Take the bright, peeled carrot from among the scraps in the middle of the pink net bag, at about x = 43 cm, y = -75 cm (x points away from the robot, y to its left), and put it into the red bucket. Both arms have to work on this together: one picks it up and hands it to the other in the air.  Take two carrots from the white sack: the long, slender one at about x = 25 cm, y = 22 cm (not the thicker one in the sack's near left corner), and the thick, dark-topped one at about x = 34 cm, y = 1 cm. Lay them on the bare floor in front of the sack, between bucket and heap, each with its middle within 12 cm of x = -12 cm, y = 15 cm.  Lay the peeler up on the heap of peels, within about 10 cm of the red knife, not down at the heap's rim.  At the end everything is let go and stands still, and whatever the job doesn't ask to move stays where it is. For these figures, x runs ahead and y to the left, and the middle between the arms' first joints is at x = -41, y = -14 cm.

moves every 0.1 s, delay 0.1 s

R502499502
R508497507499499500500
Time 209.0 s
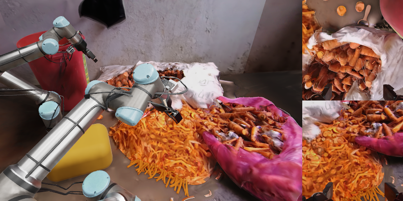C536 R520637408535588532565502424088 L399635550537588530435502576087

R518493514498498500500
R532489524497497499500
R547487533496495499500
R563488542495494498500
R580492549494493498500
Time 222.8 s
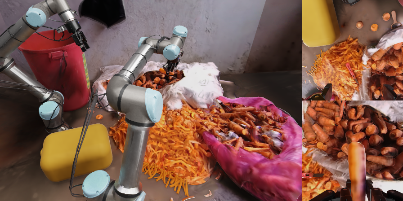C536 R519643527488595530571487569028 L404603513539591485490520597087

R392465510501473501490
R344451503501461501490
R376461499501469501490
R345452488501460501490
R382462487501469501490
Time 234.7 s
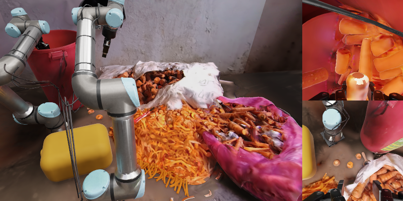C536 R428608512465593510490486599053 L307638572512596526409500542037

L499522494500503500490
L500511497
L500505499
L501502500
hold
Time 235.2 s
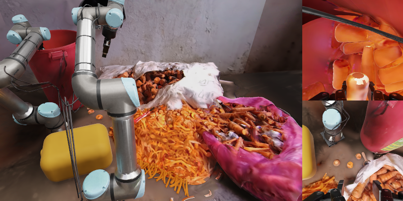C536 R428608512465593510490486599053 L307643571512596526410500544037

hold
hold
L500494500500500499519
L500488500500500500519
L500482500500500500519
L500478500500500500519
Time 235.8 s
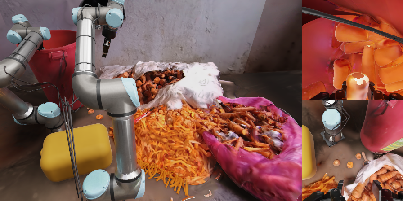C536 R428608512465593510490486599053 L307642571513596526411500545037

L500482500500500500518
L500487500
L499492500
L499495499
L499498499
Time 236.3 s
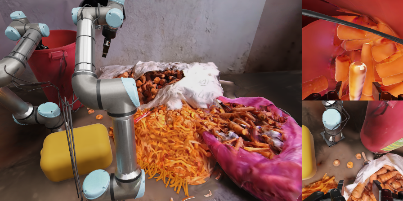C536 R428608512465593510490486599053 L307637571513596526411500545056

hold
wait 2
L501496501500499500500
L503480505500495500500
L506457509499491500500
L510432512499485500500
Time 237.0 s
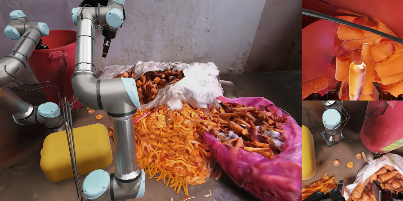C536 R428608512465593510490486599053 L307635571512596526410500543056

L513412512499480501500
L515399509500477501500
L515394505500475500500
L514399500501476500500
L512412497501478500500
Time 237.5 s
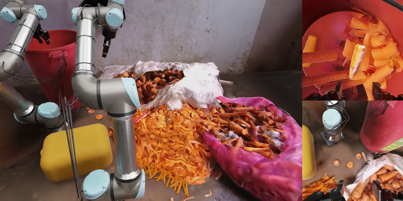C536 R428608512465593510490486599053 L311607574506596527402500522056

L510433496501483500500
L507456496501489500500
L504475497501493500500
L502487499500497500500
L501494500
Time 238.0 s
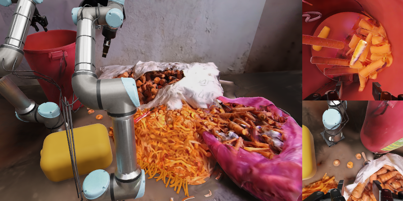C536 R428608512465593510490486599053 L313591573502596529400500508056

L501498500
hold
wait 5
R498505504
R491520515500498498500
R480544532500496496500
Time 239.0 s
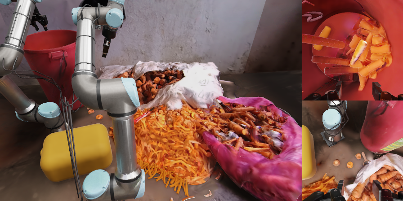C536 R428608513465593510490486598053 L313590573502596529400500508056

R466574550500494493500
R452604565501492491500
R458589554501493492500
R448610557502491491500
R460584541501493493500
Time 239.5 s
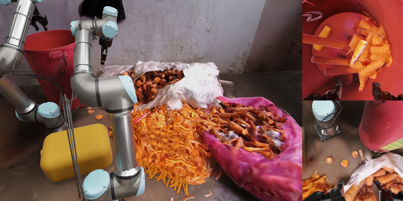C536 R415634529472596508482486597053 L313590573502596529400500508056

R448608544502492491500
R437631544502490489500
R447610535502492491500
R438630531503490489500
R454597520502493492500
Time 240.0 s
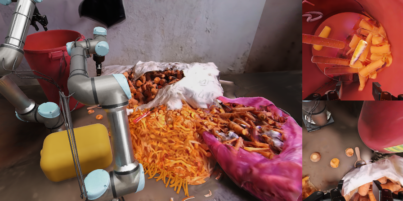C536 R399667541480598509471486595053 L313590573502596529400500508056

R447614515503491491500
R443626509503491490500
R454603505502492492500
R453609500503492491500
R457603494503492492500
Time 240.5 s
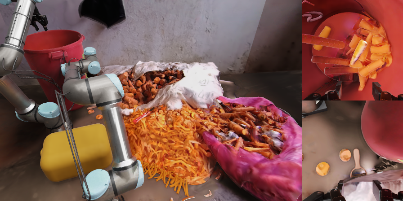C536 R384700544488599510462486591053 L313590573502596529400500508056

R461596491503493492500
R469578491503494494500
R480554492502496496500
R488533495501498497500
R494518497
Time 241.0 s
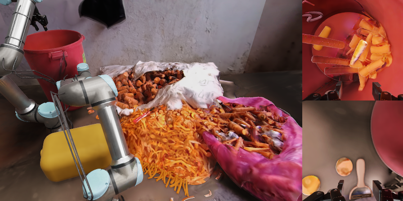C536 R376720542493599513456486589053 L313590573502596529400500508056

R497510498
R499505499
R500503499
R500502499
hold
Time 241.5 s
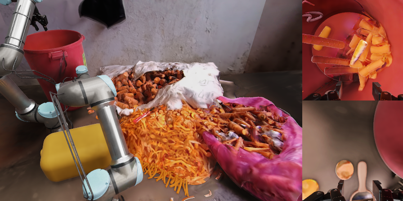C536 R375722542494599513456486589053 L313590573502596529400500508056

hold
hold
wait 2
R501504504500499501483
R502509507500499501483
R502514511500499501483
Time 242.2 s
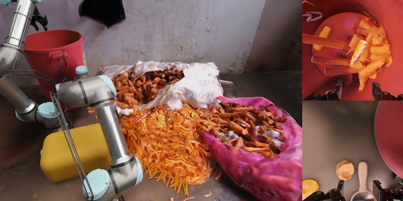C536 R375724542494599512456486589047 L313590573502596529400500508056

R503516514
R503518515500500500495
R503516514
R503516513
R503516512
